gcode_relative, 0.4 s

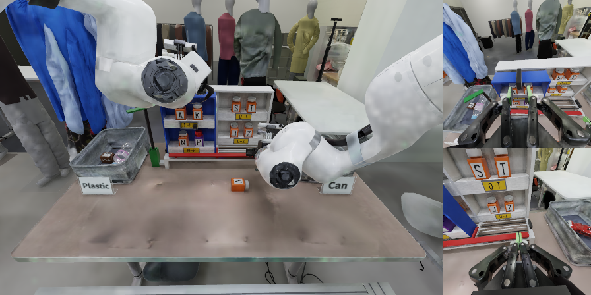R 580 -160 129, 91 -6 -41, -7 -100 0, 0. L 579 122 362, 94 8 -34, 8 -100 0, 38. Camera -58 15 561, 83 -3 -55, -2 -100 2

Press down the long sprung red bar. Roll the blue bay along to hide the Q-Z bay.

T1 G91 G1 X4.8 Y-8.5 Z-10.6 A-0.1 B0.6 C-0.9 S0.3
T2 G91 G1 X0.0 Y0.0 Z0.0 A0.0 B0.0 C0.0 S37.8
